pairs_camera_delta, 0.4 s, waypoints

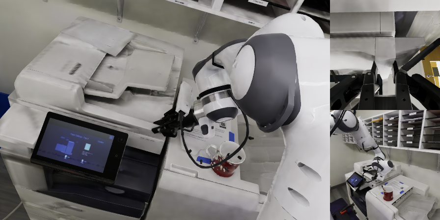R -31 61 910, -84 30 45, -16 66 -74, 29. Camera 727, 21 -68 -70

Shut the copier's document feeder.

position x=-2 y=+17 z=+11 rotation rx=+1.3 ry=+1.0 rz=-1.3 grip=-29
